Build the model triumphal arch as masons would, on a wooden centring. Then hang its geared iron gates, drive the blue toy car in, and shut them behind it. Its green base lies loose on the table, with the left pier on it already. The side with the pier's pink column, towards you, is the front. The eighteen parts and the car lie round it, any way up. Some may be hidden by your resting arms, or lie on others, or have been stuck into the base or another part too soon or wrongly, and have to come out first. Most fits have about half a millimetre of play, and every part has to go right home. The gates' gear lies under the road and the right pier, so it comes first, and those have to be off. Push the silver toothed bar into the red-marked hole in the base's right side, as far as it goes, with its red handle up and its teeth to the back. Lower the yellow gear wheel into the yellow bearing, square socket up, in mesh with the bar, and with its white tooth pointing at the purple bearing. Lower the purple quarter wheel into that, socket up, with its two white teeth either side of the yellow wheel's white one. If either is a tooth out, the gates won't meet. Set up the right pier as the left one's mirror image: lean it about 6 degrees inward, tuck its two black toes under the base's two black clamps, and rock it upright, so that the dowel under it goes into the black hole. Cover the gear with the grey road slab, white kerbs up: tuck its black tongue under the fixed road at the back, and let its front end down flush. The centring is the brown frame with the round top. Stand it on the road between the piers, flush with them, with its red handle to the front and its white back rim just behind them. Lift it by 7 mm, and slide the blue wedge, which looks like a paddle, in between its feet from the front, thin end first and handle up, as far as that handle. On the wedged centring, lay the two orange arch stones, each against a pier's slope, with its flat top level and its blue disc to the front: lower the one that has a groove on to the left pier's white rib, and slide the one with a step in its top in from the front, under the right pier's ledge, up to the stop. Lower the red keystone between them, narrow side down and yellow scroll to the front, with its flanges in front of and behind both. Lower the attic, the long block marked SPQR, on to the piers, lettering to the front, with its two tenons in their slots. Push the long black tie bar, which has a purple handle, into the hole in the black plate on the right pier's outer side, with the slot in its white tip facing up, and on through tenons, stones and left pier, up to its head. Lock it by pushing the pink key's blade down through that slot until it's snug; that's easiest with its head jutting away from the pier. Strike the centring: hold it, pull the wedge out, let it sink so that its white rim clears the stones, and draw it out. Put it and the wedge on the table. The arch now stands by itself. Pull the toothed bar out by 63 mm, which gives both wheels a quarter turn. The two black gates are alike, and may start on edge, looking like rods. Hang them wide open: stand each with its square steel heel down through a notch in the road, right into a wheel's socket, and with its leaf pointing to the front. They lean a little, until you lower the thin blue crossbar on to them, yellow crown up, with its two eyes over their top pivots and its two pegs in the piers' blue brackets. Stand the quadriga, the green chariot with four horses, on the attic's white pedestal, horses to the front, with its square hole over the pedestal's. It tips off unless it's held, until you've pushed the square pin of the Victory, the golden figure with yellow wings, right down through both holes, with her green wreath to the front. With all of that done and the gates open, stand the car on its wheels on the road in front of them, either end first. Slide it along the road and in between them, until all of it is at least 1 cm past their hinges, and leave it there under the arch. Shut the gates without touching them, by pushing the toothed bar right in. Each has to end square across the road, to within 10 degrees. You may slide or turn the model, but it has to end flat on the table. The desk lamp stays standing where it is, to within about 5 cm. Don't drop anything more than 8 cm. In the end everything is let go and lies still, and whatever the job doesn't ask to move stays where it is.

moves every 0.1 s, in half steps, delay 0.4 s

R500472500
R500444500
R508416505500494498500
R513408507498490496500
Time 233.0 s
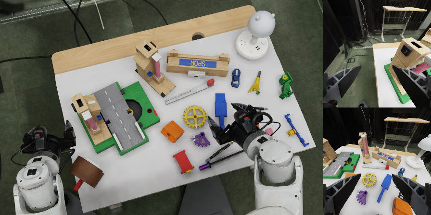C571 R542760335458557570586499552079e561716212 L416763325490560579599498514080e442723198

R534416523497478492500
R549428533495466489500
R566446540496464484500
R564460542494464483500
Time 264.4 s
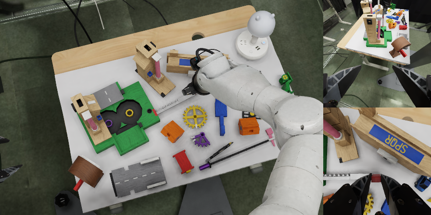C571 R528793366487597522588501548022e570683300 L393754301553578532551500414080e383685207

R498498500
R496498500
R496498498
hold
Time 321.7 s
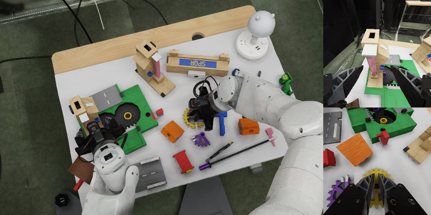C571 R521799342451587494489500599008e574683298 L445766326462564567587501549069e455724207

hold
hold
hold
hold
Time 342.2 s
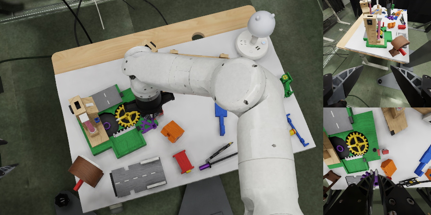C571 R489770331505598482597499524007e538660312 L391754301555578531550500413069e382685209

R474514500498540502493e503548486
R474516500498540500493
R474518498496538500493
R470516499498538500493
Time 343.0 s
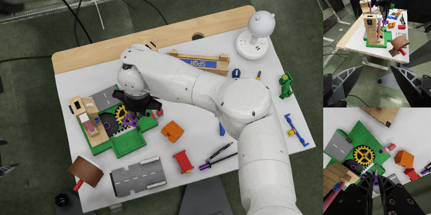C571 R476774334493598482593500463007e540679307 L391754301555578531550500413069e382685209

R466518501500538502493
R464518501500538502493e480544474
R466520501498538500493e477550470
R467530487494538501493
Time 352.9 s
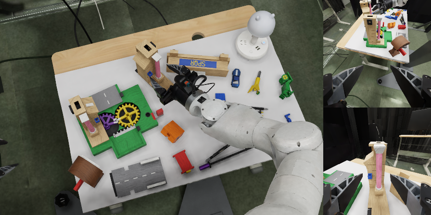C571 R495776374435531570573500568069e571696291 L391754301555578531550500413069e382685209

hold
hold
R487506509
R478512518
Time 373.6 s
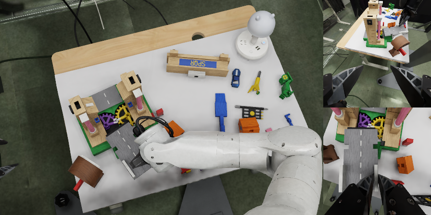C571 R488780308491598516584500554008e568699289 L391754301555578531550500413069e382685209

R481522530
R485518527
R488514521
R491508513
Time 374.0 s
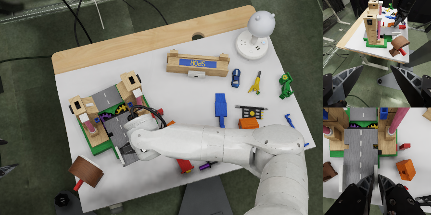C571 R482784315493598516590499544008e561701291 L391754301555578531550500413069e382685209

R493506511
R493506511
R495506514
R493506513
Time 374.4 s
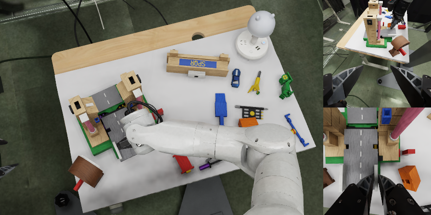C571 R480787319493598517590499544008e557702291 L391754301555578531550500413069e382685209

R495506514
R493506511
R495506510
R497502508
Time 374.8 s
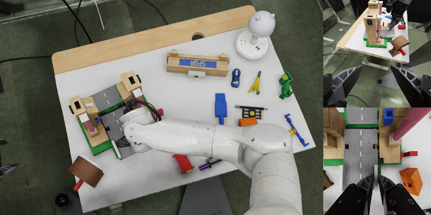C571 R479788320492598516590499544008e556702291 L391754301555578531550500413069e382685209

R497498506
R498498504
R498498504
R500498504
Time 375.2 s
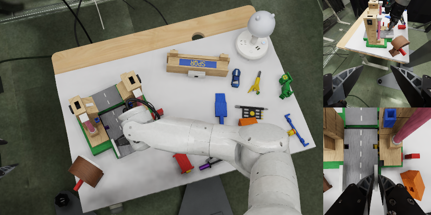C571 R479790322492598517590499544008e555703292 L391754301555578531550500413069e382685209

R500498504
R500498504
R500498504
R500498504
R500500504
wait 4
R500502502
R500506504
R500508504
R498506502
R498504500
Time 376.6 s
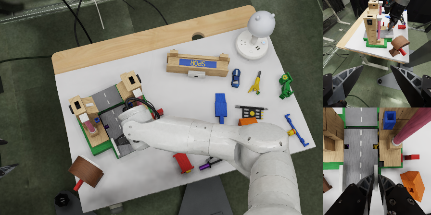C571 R478790322492598517590499544008e554702292 L391754301555578531550500413069e382685209

hold
hold
hold
R496500502
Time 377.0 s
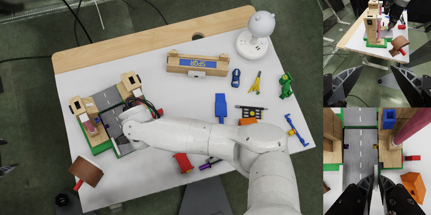C571 R478791323492598517590499544008e554703292 L391754301555578531550500413069e382685209

R496500504
R496498504
hold
hold
hold
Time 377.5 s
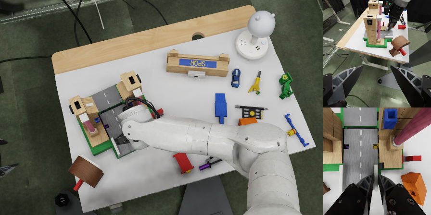C571 R478791323492598517590499544008e553703292 L391754301555578531550500413069e382685209

hold
R500500502
R498500504
R497500506
R495500506
R498500504
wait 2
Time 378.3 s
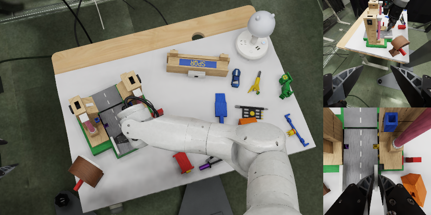C571 R478791324492598517590499544008e553703292 L391754301555578531550500413069e382685209

hold
R500500504
R500502504502498500493
R500504504
R502504504502498502493
R502504502
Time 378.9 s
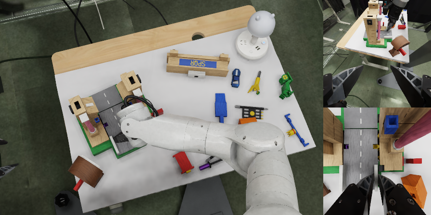C571 R477791325492598517590500544008e552702292 L391754301555578531550500413069e382685209

hold
hold
hold
hold
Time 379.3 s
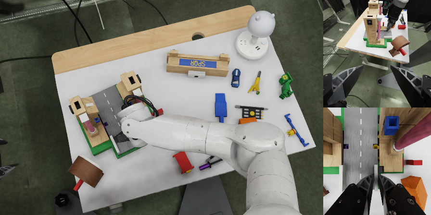C571 R477792325491598518589500545008e552702292 L391754301555578531550500413069e382685209

R500504502504500500493
R500506502
R500504500504500502493
R500504500
R500504500504500502493
R500504500
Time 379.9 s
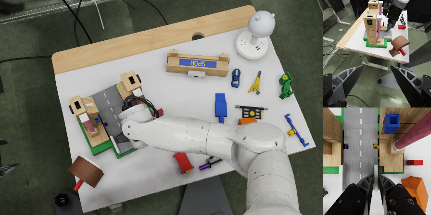C571 R477793325491598519589499546008e553703292 L391754301555578531550500413069e382685209

R500504500504500502493
hold
hold
hold
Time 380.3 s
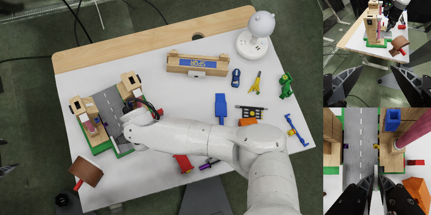C571 R477794325490597521589500546008e554703291 L391754301555578531550500413069e382685209

hold
R500502500500500500514
R500502500500500500513
R502502500500500500510
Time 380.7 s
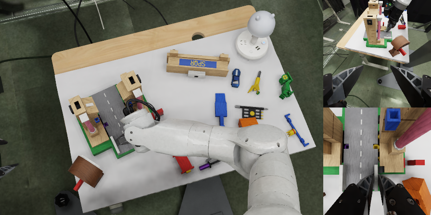C571 R477794325489597522589500546008e554703291 L391754301555578531550500413069e382685209

hold
hold
hold
hold
hold
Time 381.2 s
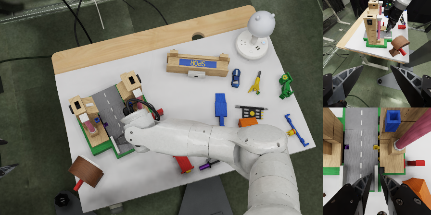C571 R477794325488597523589500546019e554703291 L391754301555578531550500413069e382684208

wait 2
R503486494 L521508488498494504500
R503470492 L540518476495486508500
R509454493 L558526461491484507489
R515446495502496500500 L562528456489482507489
R518448498 L558524459491486507493
R535456509504486504500 L558524459491486507491
R552462521503478508500 L560526459491482507492
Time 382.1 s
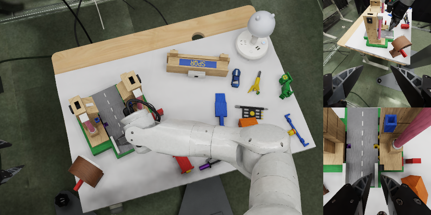C571 R478789324489597522589500546019e557702291 L397757298548581534558500418065e381681203

R566470528505480507500 L560524459491484505500
R566470528506480505500e573460489 L560524459491484505500
R566468524506476505500 L560524461491482507500
R564468526506480505500 L562522464491484505500
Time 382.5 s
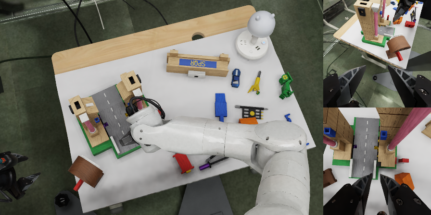C571 R483780324482596522583503555019e566697292 L408762291538585535569499427052e381677196

R568470527506480505500 L562522466491484505500
R568466527505476507500 L562524466491482505500
R566470526506480505500 L561524468494484503500
R566468528506480505500 L546530482496490502500
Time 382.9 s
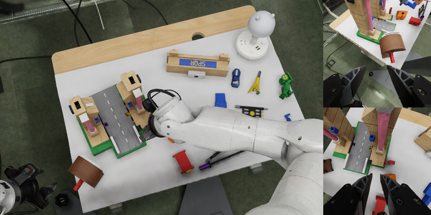C571 R493775327475594521574504567019e579690290 L417766284530589535577499436051e383677192

R566466526505476507500 L533536495
R563468530506480505500 L522534502498496500500
R565468530506482505500 L510518503
R563464530507478507500 L504506502e493496509
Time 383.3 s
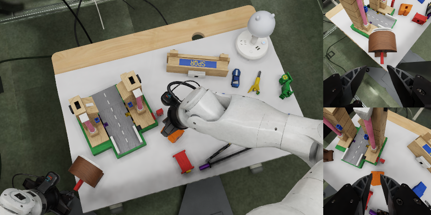C571 R504769331467592519561506579019e590680287 L427771279521592533584500446051e388685188

R563468530506482505500 Le487488511
R564468528506482505500
R564466528505476507500
R562468528506480505500
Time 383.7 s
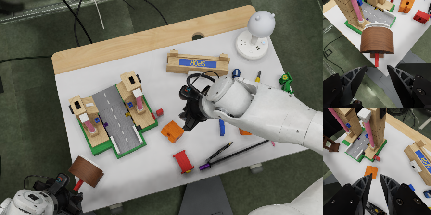C571 R517762335458589514544507590019e598670282 L431776279521592533585499448051e391691189

R562468528506482505500
R562466524505478509500
R560470526505480507500 Le487488511
R560470526506480505500 Le487486513
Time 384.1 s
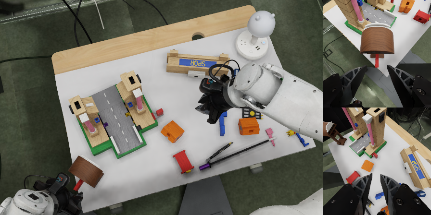C571 R527757339452587509530506595019e602665278 L431776279521592533585500447051e390690190

R556468525505478507500
R554470527505482507500
R532484519504490502500
R523486514504492502500
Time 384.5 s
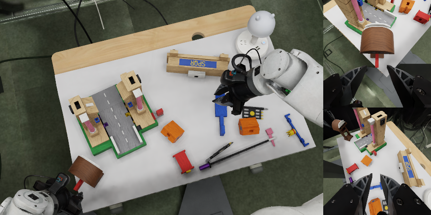C571 R538750342446584503513505599019e603662276 L431776279521592533585499448051e389689191

R521484510502488504500 Le491490509
R525484512502490502500 Le489488511
R517488512504492502500
R511490509504492502500
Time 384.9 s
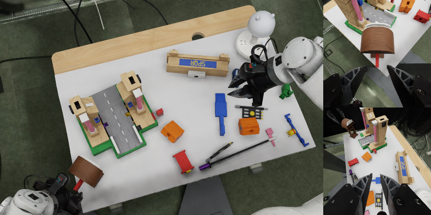C571 R547746346443582499502502600019e603662276 L431776279521592533585500448051e388688192

R511492507502494502500
R507492509
R505494507500496502500
R505492507502494502500 Le491488509
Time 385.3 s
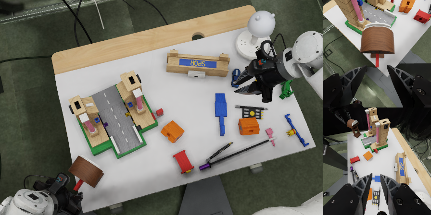C571 R552743347442581496495501600019e603662277 L431776279521592533585500448051e387687193

R505492507502494502500 Le489488511
R503494506
R500498504
R496498502
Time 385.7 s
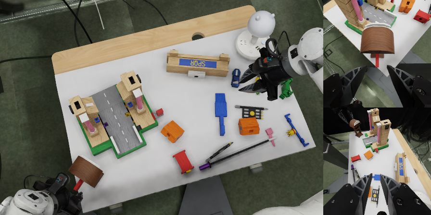C571 R554742348441581495491500600019e602662278 L431777279521592533585499448051e386686193

R496498502
R496498502
R496498502
hold
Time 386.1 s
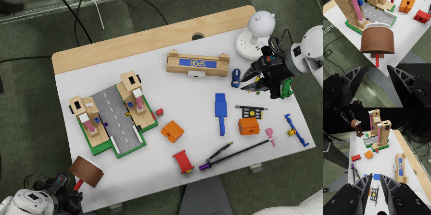C571 R555741349441580494490500599019e602662279 L431776279521592533585500448051e386685194

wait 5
L502510502500500500473
L505522507500500500473
L509528509500500500485
L509526509
L505516507
L503512506
L503514506e499504514
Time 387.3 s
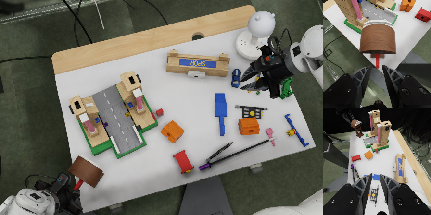C571 R555741349441580494490500599019e602662279 L432779279520592533585500448026e386687195

L506516505e499504514
L504514504
L503512506
L505512507
